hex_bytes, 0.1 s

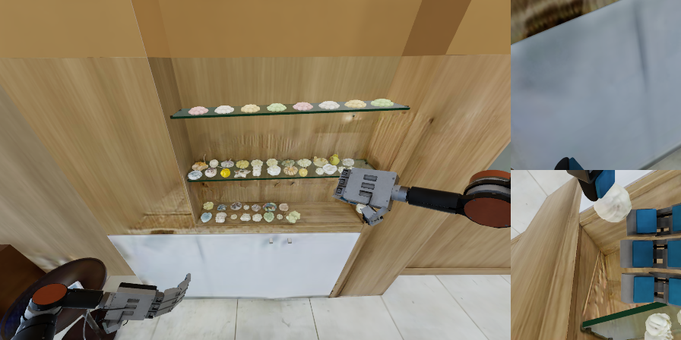R 362 433 445, 61 72 34, 33 16 -93, 17, tips -98 -66 136, -93 -103 130, -61 -108 118, -37 -125 116. L -426 765 342, -27 37 89, 96 4 27, 145, tips -105 36 147, -157 205 127, -127 222 126, -95 235 127. Base. Camera 691, 0 53 85, 100 1 0

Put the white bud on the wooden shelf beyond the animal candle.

6D88108857BF7F881AE2F80080080080080080080080080080080080080080080080080080000E800800800800800800800800800800800800800800800
